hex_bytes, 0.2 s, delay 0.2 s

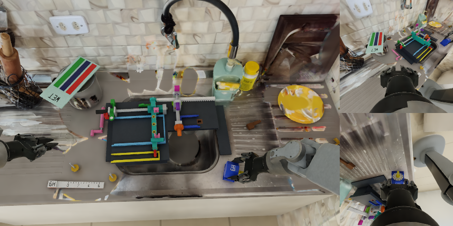R 216 918 270, -49 86 12, -25 -1 -97, 54. L -376 790 326, 37 79 49, 80 0 -60, 22. Camera 952, 0 88 48, 100 0 0

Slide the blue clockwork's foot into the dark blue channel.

71E76075B9027F8996E05800800800800800800C94
